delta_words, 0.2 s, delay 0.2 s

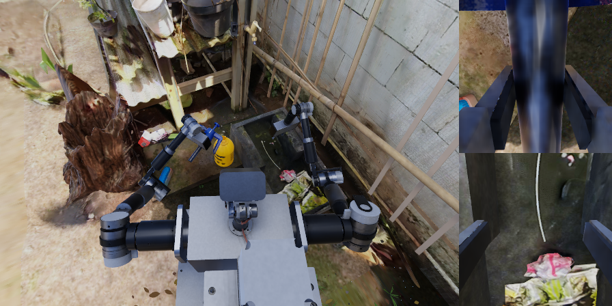R 287 1161 846, -10 98 19, 90 1 43, 55. L -157 1133 751, 12 98 16, 80 0 -60, 23. Camera 1450, 0 85 53, 100 0 0

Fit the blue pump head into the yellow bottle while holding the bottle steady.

R right 1 down 5 near 1 tipaway 0 close 1 L right 66 up 50 near 24 cw 10 close 23
